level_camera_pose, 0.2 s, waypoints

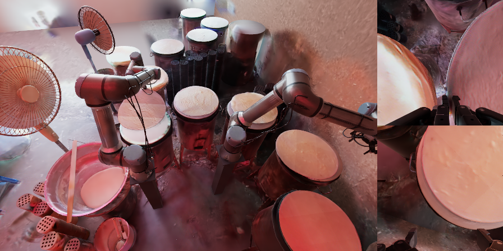R 985 861 545, 0 100 0, -38 0 93, 87. L -356 891 1138, -2 98 19, -10 19 -98, 9. Camera 1823, 0 77 64, 100 0 0
R746715386500600500462500593087 L411723535498598519490519402009

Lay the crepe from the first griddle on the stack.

L409702558495592539500539408000
